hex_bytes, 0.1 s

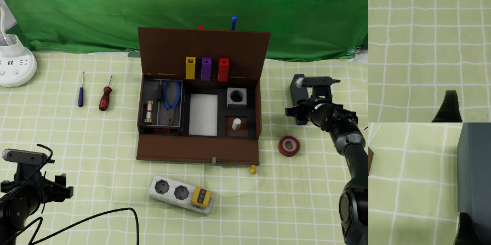R 328 968 496, -5 82 56, 100 0 8, 27. L -295 852 257, 6 83 56, 100 -1 -9, 56. Camera 1027, 0 91 42, 100 0 0

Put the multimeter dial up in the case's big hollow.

8337F078E7FB8017E8D788218AC7C179A80488514D
